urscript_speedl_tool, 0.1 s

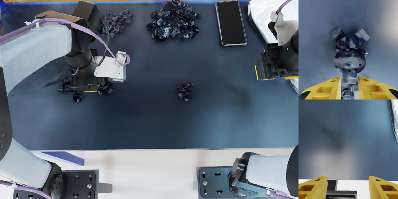R 276 557 250, 1 100 0, 100 0 3, 45. L -173 656 278, -1 100 -2, 6 -2 -100, 15. Camera 701, -3 95 32, 100 3 0

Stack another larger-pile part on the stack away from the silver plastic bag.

speedl(in_tool([0.000, 0.000, 0.000, 0.00, 0.00, 0.00]), a=5) # right
rq_move(132) # right
speedl(in_tool([0.001, -0.004, 0.011, 0.03, 0.01, 0.00]), a=5) # left
rq_move(255) # left
